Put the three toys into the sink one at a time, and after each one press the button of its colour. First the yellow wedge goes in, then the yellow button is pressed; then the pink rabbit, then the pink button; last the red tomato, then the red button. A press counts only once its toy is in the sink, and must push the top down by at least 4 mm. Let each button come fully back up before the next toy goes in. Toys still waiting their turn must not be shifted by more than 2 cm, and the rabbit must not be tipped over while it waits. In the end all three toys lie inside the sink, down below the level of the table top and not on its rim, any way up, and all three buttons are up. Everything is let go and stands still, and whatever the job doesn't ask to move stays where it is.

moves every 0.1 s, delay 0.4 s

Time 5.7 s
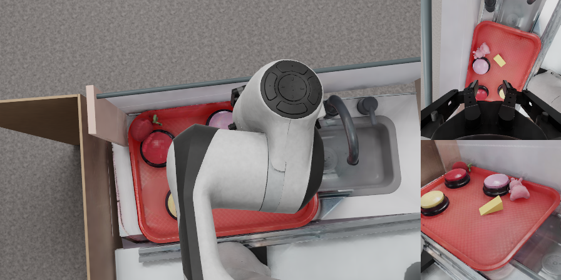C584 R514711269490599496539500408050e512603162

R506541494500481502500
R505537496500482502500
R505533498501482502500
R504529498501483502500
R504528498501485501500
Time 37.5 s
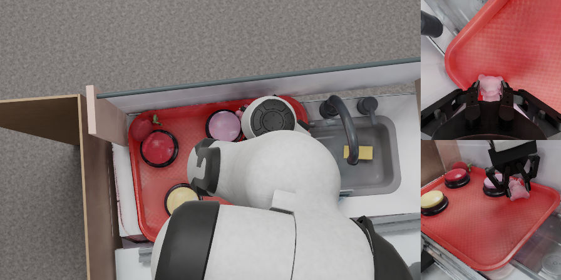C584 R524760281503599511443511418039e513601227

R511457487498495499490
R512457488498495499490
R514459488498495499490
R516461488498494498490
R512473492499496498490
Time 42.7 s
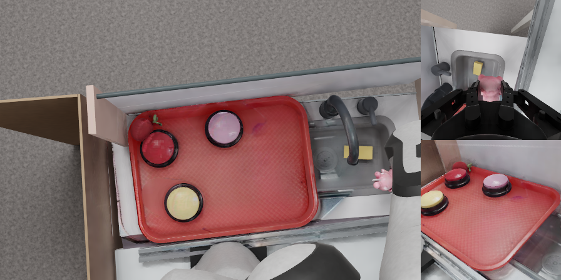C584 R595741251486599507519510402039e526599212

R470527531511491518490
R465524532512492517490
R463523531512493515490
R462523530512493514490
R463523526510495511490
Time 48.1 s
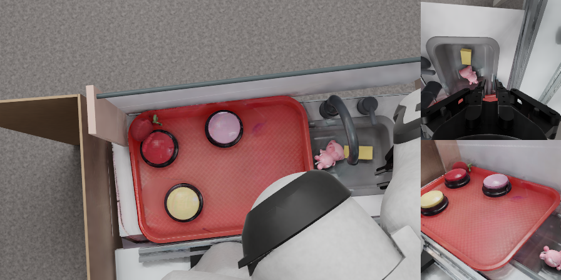C584 R587741248470593478507479402005e527602221

R456481505496504484500
R456484506497503485499
R457487508499503486499
R458489509500504486499
R458491510502504487499
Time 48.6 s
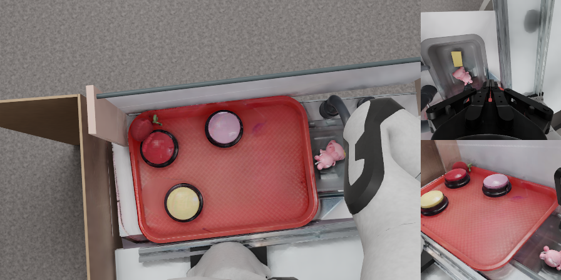C584 R576732249490594468493467406001e521597201

R458493512504504487499
R458494513506505488499
R458496514508505488499
R458497515509506489499
R458498516510506490499
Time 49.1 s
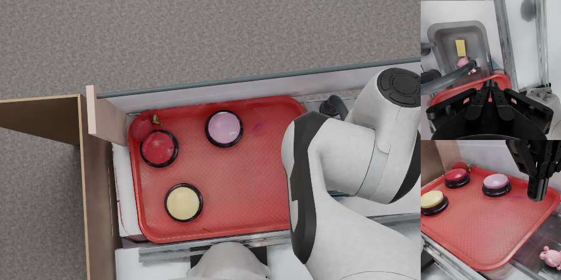C584 R558729254503595469486470406001e517596188

R459498516511506490499
R459499517512506491499
R460500518513506491499
R460502518513506492499
R461503519513505492499
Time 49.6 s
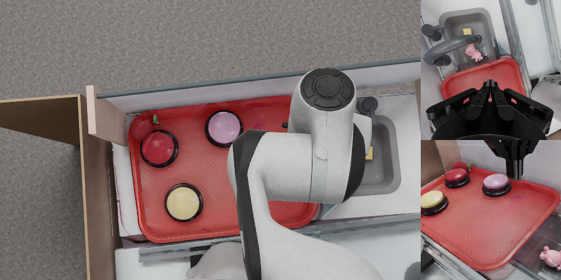C584 R541729261512597480478483404001e514597180

R461505520513505492499
R462506521513506492499
R461508522513506493499
R461511522513505495499e496494527
R461515523512504497499e495493537
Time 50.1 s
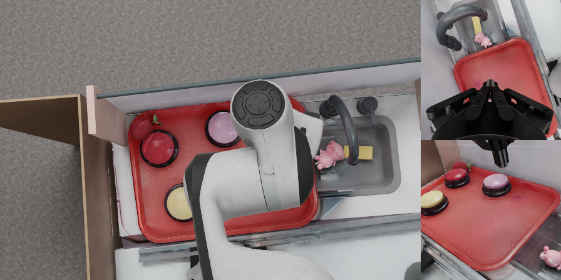C584 R525731269520598495473501404001e511598178

R463525521508502502499
R466533519505501505499
R478529514501500504499
R487531510498500505499
R493531509497499505499
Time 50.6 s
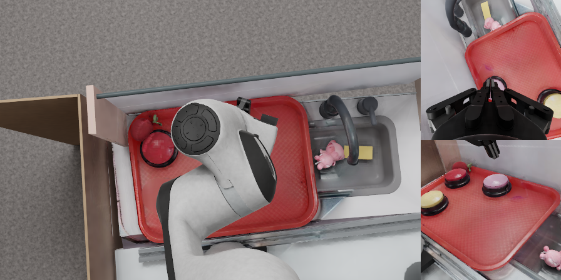C584 R512732276524596512469519407001e509597181

R498523510498500504499
R501524509498501503499
R503523508498502503499
R504519508498503502499
R504519507498503502499
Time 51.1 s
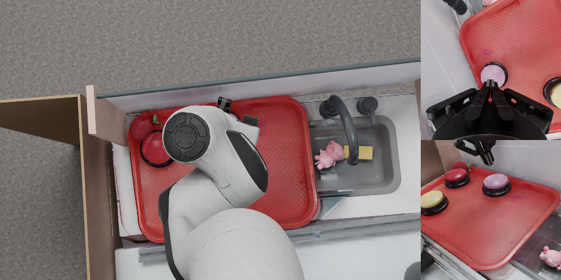C584 R503741278516597516471520406001e508595195

R504518506498503502499
R504516507498503501499
R504516506498503501499
R505515506498503501499
R504513506
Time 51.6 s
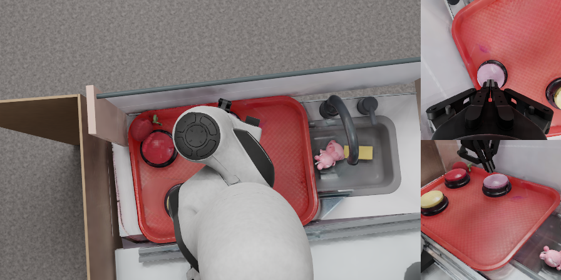C584 R502747278511598515470518406001e507595205

R505512505
R506512504498501500499
R507511503
R507510503498500499499
R507509504
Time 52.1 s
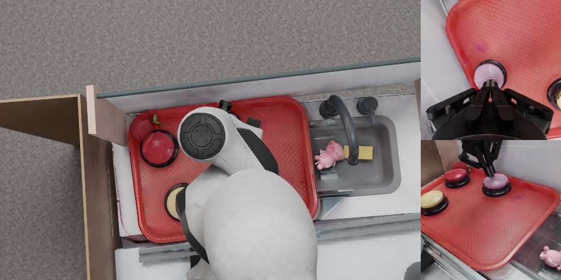C584 R502750277509599514469516406001e508596211

R506507505
R506507505
R506507505
R506507505
R505507504
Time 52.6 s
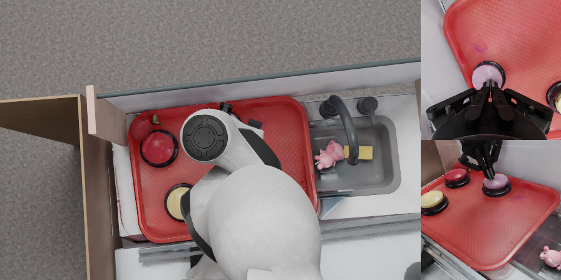C584 R503751277509599514471515406001e508596213

R504507503
R502505502
R501502502
R500500500500500500499
hold
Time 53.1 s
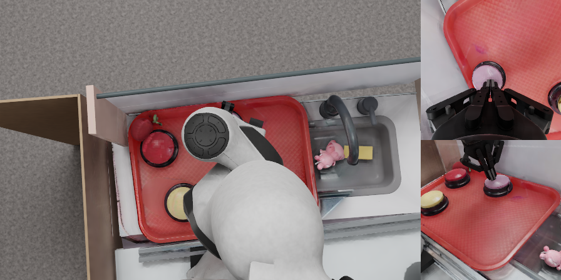C584 R504752277509599513470515406001e509597214

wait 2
R503486496503503494499
R506471492506507487499
R493470496509511490499
R477470500513512495499
R461480501513512505499
R456492497511511512499
R453497492507509518518
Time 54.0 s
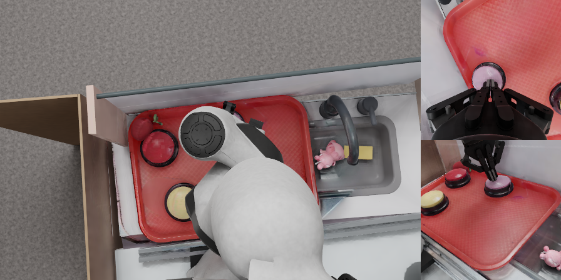C584 R505751277514598513466517407001e508597214

R452500489504507522518
R454500487501503524538
R456499487500501525527
R458498491499499522540
R462499494500499519531
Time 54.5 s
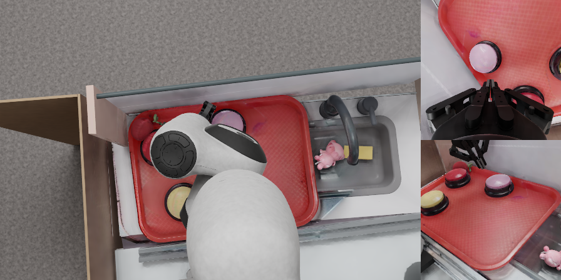C584 R488746279504597525450523417013e506596210

R472499496500498513520
R476499496501497509508
R480498496501497507500
R482496499502497506500
R484495499502497505500
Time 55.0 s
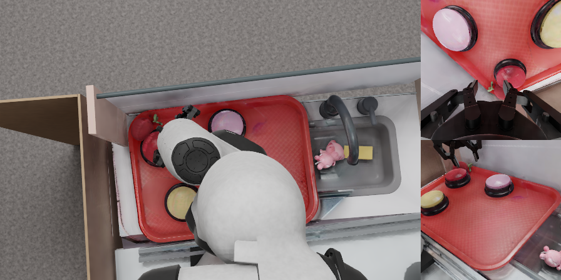C584 R474746277478595524444508417056e507598219

R485495499503498504500
R486495500503498503500
R488495499503498502500
R488495496502498501500
R489494496502498501500
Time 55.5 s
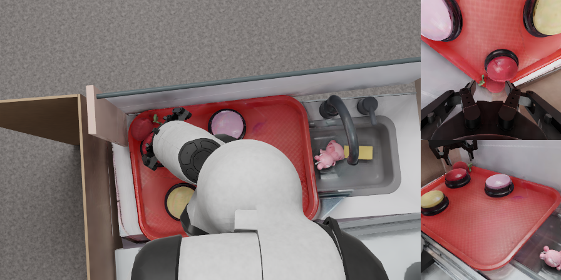C584 R468747276468592522445501417060e508600225

R491494496
R493494497
R494494497
R495495497
R495495497
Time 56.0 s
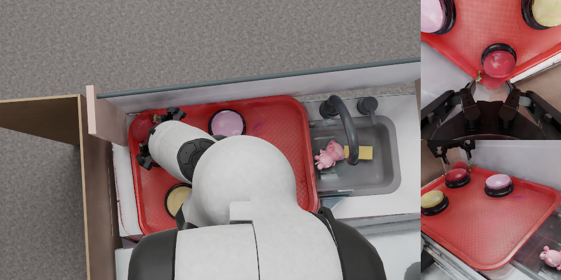C584 R465747275465591522445500416060e507600226

R495495497
R496495497
R499496497
R502496498
R504496500
R504496500
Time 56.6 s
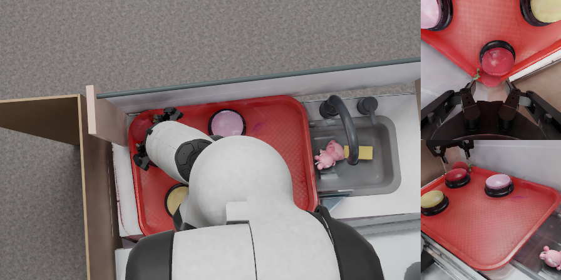C584 R463746275465591523446500416060e507600226

R503496501
R503497501
R502499501
hold
R502502500
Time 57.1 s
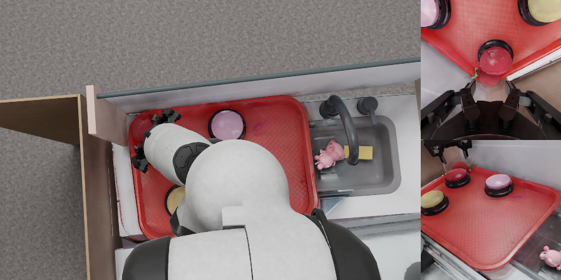C584 R463746275465591523446501416060e506600225

R501502500
R501502500
R501502500
R501502500
R501502500
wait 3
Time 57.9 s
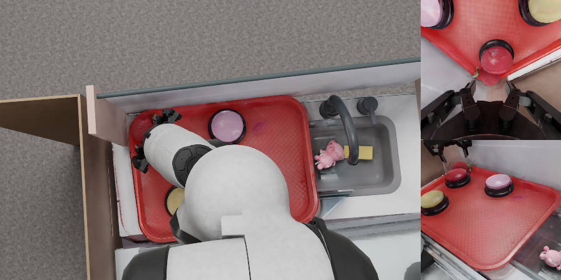C584 R463745275465591524446502416060e506599224

hold
R495509505499502504500
R490516510498503506500
R487524512497505507500
R484528509496504507500
R484527509496503506500
R486524509497502504500
R489521509498502503500
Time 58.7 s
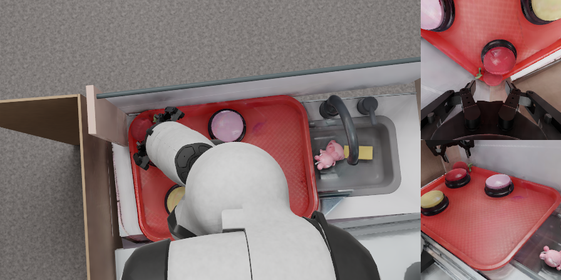C584 R464746276465590525443501418060e506600226

R490517509499502502500
R491514508
R492510507
R493510506500501501500
R493510505499501501500
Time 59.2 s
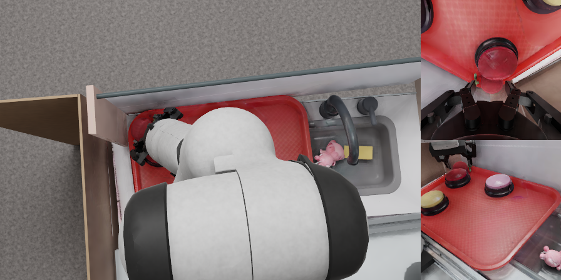C584 R461754277463590522438493422060e505606238

R493511504499502501500
R493510504
R492508504
R492505505
R493504506
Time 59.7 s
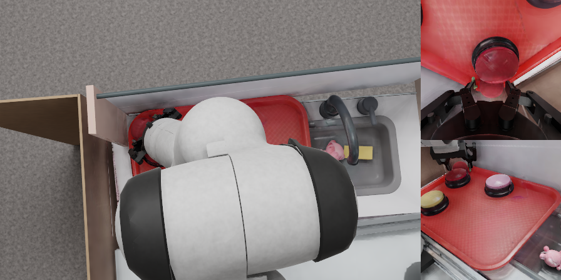C584 R460757278463591521436492424060e504608242

R494503506
R494503506
R495503505
R496503503
R499502502
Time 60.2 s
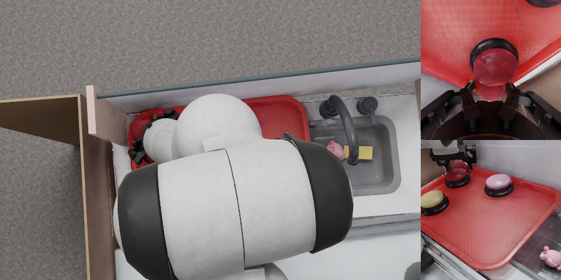C584 R460758277463591520435491424060e503609243

hold
hold
hold
hold
hold
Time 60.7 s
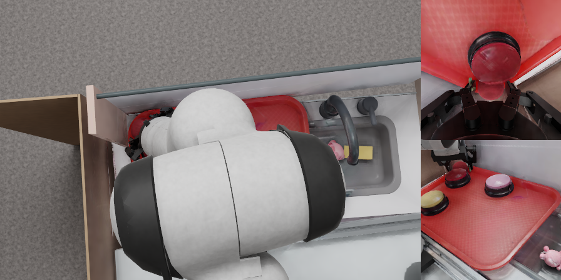C584 R458759279462590521435490424060e502610245

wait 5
R501499500500500500460
R501499500500500500460
R501499500500500500460
R501499499500500500460
R500499499500500500468
R500499499500499500468
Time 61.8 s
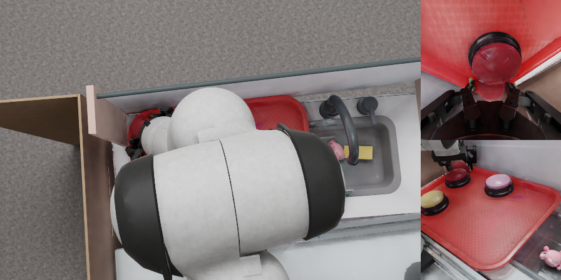C584 R458759279462590521435491424051e502611246

R499499499500499500468
hold
R499499498
R499499498
R499499498
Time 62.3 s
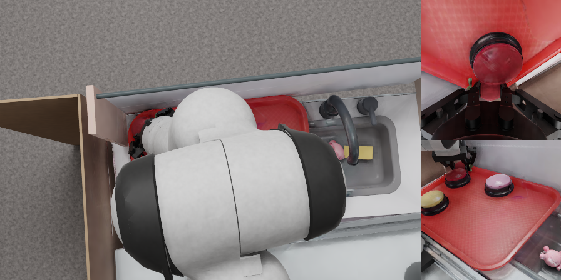C584 R458759279462590521435491424032e503610245

R501489495498502498490
R504480492497504497490
R508471492497506493490
R513465493499508489490
R516464495502508485490
R517464496504508483490
R516468495505508483490
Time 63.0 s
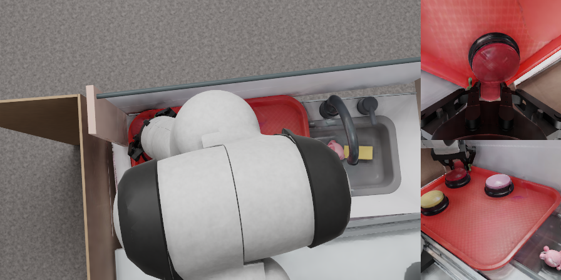C584 R458758278463591520435490424032e503608242

R515471495505508483490
R513475495505508483490
R510476495505508483490
R505482496504507489490
R501488496503505494490
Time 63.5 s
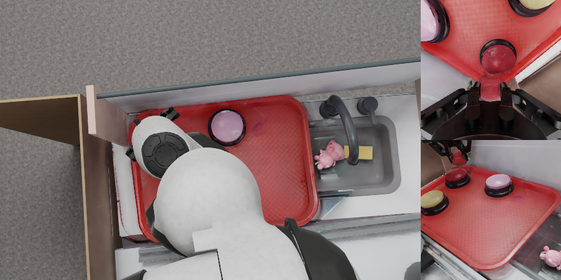C584 R465747278484596524429506429032e502598217

R498494496501504499490
R498499495500504500490
R496501495499503501490
R496501496500503501490
R496500497
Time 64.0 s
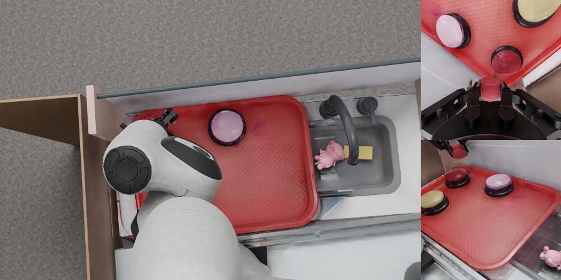C584 R468740278500596529429520433032e500595201

R496500498
R498499499
hold
hold
hold
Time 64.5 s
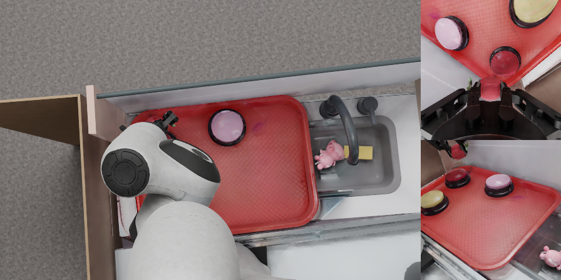C584 R468741276500596529427520434032e500595200

R512497501497499494490
R524494502494497488490
R535492501492497486490
R539489502491499487490
R542488500491501490490
R544489498491501493490
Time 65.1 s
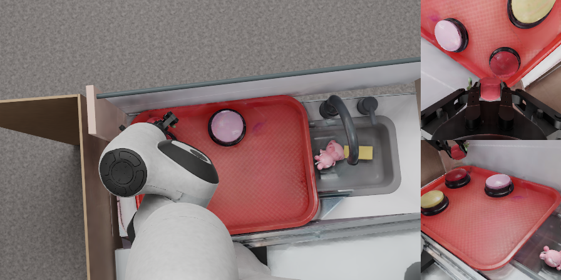C584 R469741276503596527427520435032e501595199

R544490495491501496490
R545491493491501497490
R545491490491501499490
R544491488491501500490
R545491487491501502490
